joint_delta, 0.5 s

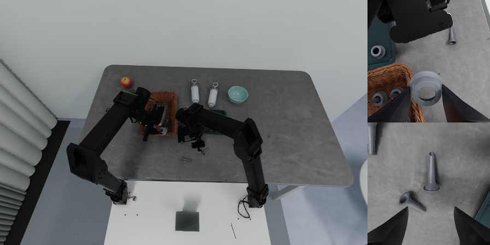R joints 48 118 96 -73 9 -47, 267 -53 69, 1 -18 -98, 100 9 0, 48. L joints -20 85 79 -70 28 81, 258 128 193, 3 -50 -86, -97 19 -15, 31. Camera -185 22 953, 54 0 -84, 2 -100 1

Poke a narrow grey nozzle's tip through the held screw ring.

R492530426605494491495 L500500500500500500469
